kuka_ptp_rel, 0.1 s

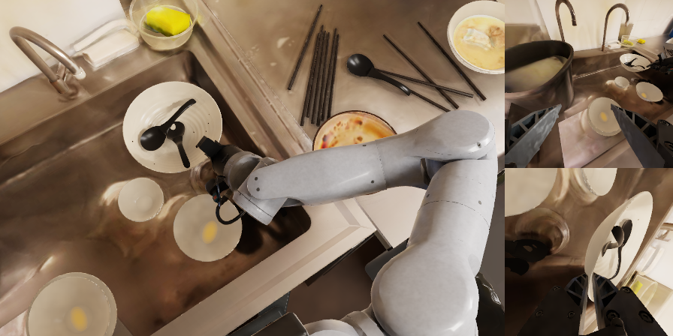R joints -34 -35 -2 -117 -35 49 35, 456 -127 137, 74 9 -66, 58 41 70, 2. L joints -1 55 4 -128 -62 25 -44, 249 405 327, 75 -29 -60, -37 -93 -1, 78. Camera 87 -9 1111, 28 -16 -95, -51 -86 0

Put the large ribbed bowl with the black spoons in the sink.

R: PTP_REL {A1 -1.28, A2 -2.03, A3 0.10, A4 2.92, A5 0.52, A6 0.76, A7 -1.15}
R: GRIP(0.0)
